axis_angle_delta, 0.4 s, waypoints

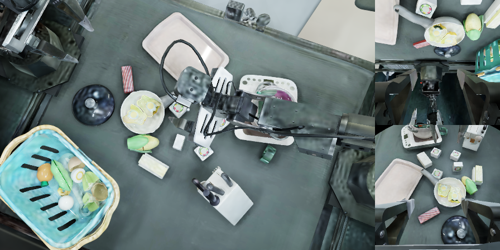R -5 -258 245, 1 72 -69, 100 1 3, 65. L 24 -43 172, 2 -76 -66, 100 3 -1, 59. Camera 153 38 757, -16 -8 -98, -37 93 -1

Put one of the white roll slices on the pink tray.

right position: -0.1 -1.1 1.1; rotation: -0.32 0.95 0.00 1.6
left position: 5.3 -1.6 -2.9; rotation: 1.00 -0.01 0.04 28.3; gripper: 5.9
